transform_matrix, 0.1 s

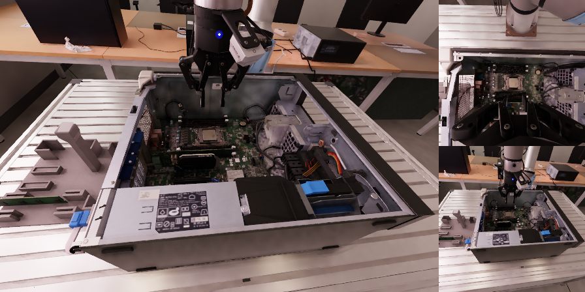R 339 -35 163, -1 0 -100, -1 100 0, 41. Camera 689 -77 389, -67 13 -73, 12 99 7
matrix: -1.000 -0.005 -0.013 0.339 -0.005 1.000 -0.002 -0.035 0.013 -0.002 -1.000 0.163; gripper: 0.041

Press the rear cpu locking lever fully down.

matrix: -1.000 -0.005 0.006 0.342 -0.005 1.000 -0.004 -0.036 -0.006 -0.004 -1.000 0.176; gripper: 0.081
